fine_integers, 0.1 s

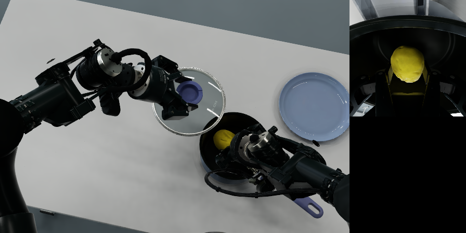R 429 -35 42, 28 22 -94, -78 61 -9, 54. L 477 84 209, 25 -62 -74, 93 38 0, 61. Camera 78 39 1182, 33 7 -94, 20 -98 0
42936,-3538,4179,-12410,24958,1045,5426,47682,8415,20922,13833,20614,-5325,6150

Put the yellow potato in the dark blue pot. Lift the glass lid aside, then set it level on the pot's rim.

42922,-3513,4176,-12427,24952,1042,6495,47673,8425,20905,13846,20600,-5313,2066
